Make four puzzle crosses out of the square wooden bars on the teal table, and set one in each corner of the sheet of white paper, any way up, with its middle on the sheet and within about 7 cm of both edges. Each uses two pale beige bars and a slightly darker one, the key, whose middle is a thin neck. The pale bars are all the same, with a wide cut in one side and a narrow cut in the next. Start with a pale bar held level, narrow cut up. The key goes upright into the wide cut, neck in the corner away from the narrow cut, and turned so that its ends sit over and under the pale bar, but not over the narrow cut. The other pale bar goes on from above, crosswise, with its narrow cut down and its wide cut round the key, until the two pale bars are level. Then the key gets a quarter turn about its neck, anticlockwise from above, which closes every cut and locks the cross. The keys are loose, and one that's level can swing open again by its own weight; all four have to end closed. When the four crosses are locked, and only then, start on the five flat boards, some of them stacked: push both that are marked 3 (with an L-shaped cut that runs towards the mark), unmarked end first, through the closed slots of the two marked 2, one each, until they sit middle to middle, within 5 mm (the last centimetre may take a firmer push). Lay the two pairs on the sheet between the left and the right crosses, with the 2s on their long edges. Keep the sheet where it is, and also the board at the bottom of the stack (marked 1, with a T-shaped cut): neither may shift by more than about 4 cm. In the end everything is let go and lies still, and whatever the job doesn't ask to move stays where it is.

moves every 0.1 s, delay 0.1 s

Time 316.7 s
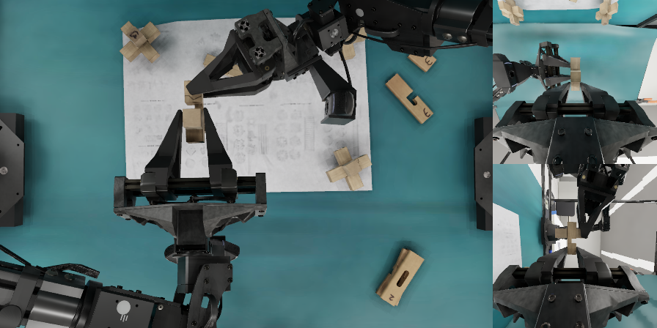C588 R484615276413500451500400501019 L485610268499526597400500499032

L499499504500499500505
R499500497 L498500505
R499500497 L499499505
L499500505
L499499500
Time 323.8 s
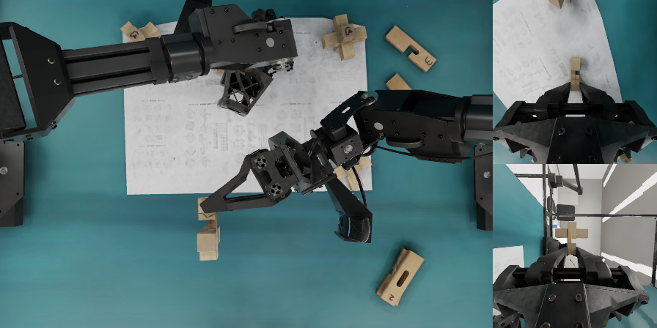C588 R487615242413500451499400500019 L496672295476597508536501593019

L500499500500500500482
L500499500500500500482
L499478499501502501490
L497457497501503501490
L483436489503512503490
L471424481505521504490
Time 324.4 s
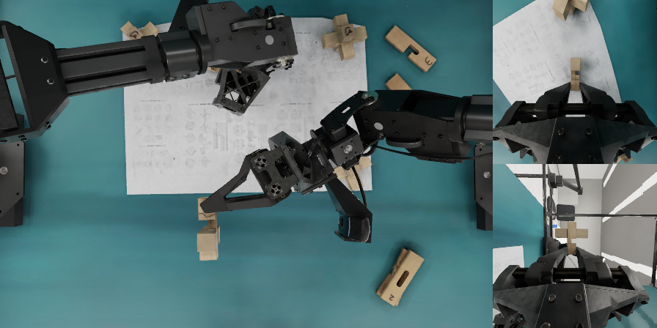C588 R487615242413500451499400500019 L493666294472596509537503593019

L454430473506529508490
L442439469507533511490
L442448473509539514490
L446453478510544516490
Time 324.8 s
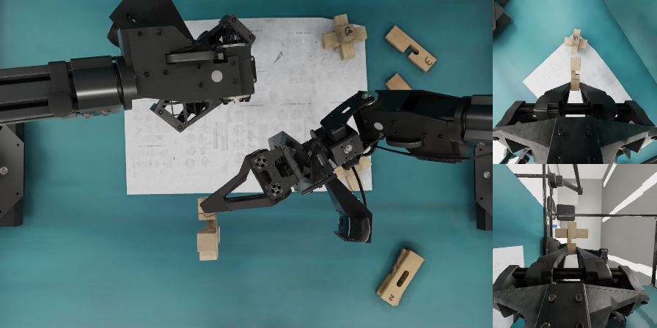C588 R487615242413500451499400500019 L477644287468591525567503574019

L458460484512546518490
L469463487513546518490
L481464490514545520490
L488464491516544520490
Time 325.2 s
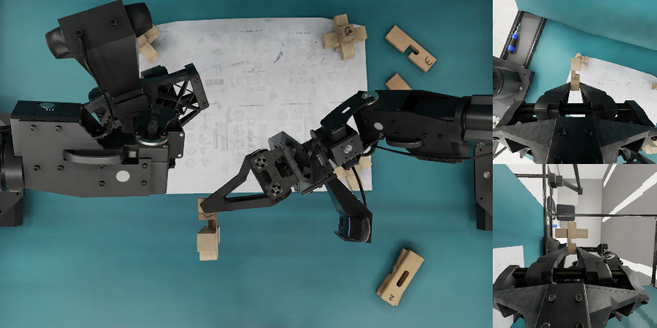C588 R487615242413500451499400500019 L462629281473580554595513529019

L496463490518543521490
L501462489519543521490
R498500512 L507459487521541522490
R496500524 L510458485523540523490
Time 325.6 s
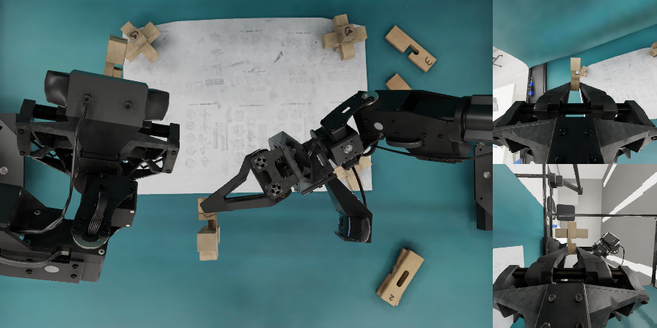C588 R487616242413501451499400500019 L460617278491561578591537482019

R494499539 L512457483527536524490
R492501548 L514457482529534525490
R491502551 L518461483532529527490
R491502550 L522464485534524528490
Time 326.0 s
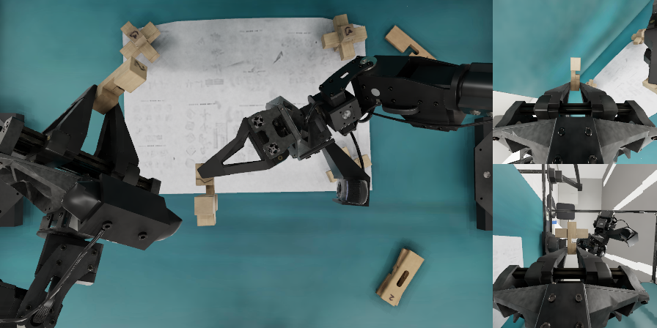C588 R486615254413500451499400501019 L463602272515535592561570464019

R492502547 L530479493534515530490
R492502546 L537495500535508532490
R493502538 L531514508525503524490
R495502531 L522525513516501513490
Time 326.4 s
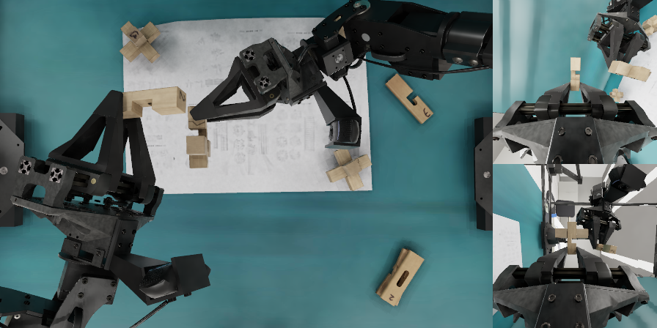C588 R484615271413500451500400501019 L473596271525502597523597492019

R496501518 L512521509508500506490
R497502509 L507512503504501503490
R498502504 L505505499
R498501502 L505504498
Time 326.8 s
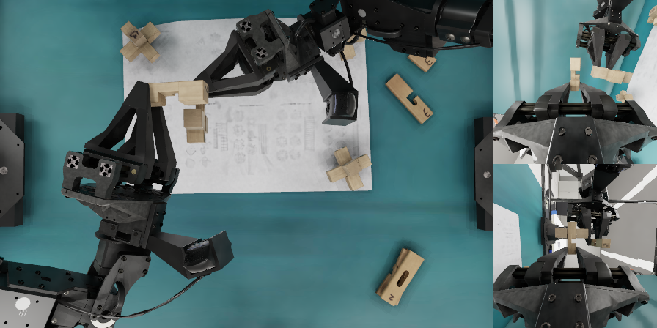C588 R484615275413500451500400500019 L475600273525498597518598497019

R498501502 L504504498
R498501502 L504504499
R499501502 L503502499
L502501499
